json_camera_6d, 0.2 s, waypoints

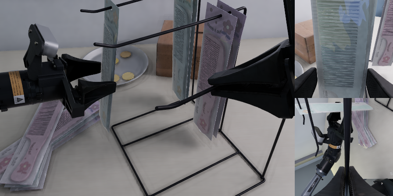R 78 -15 252, -76 5 65, 30 91 28, 4. L -85 -39 474, 86 -17 49, 48 60 -64, 60. Camera 450, -4 -72 -69
{"right": {"position": [0.078, -0.015, 0.252], "rotation": [0.582, -0.406, 0.705, 0.297, 0.913, 0.281], "gripper": 0.004}, "left": {"position": [-0.085, -0.039, 0.474], "rotation": [0.185, -0.783, -0.594, 0.482, 0.599, -0.639], "gripper": 0.060}}

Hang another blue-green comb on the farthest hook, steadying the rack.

{"right": {"position": [0.077, -0.014, 0.252], "rotation": [0.581, -0.405, 0.706, 0.302, 0.913, 0.275], "gripper": 0.000}, "left": {"position": [-0.032, -0.060, 0.489], "rotation": [0.119, -0.766, -0.632, 0.467, 0.605, -0.645], "gripper": 0.055}}
